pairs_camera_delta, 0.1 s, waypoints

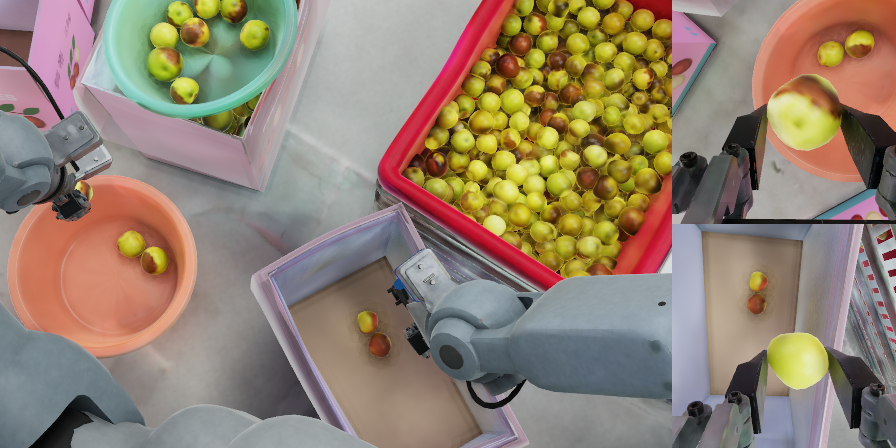R 121 125 1152, -5 8 100, 81 -58 9, 39. L -355 -42 1213, -5 8 100, 58 82 -3, 44. Camera 1444, 0 -23 -97

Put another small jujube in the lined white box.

R: position x=-20 y=+57 z=+69 rotation rx=-0.6 ry=-0.2 rz=+0.7 grip=-6 | L: position x=-20 y=+48 z=+71 rotation rx=-1.7 ry=+3.0 rz=-0.7 grip=-7
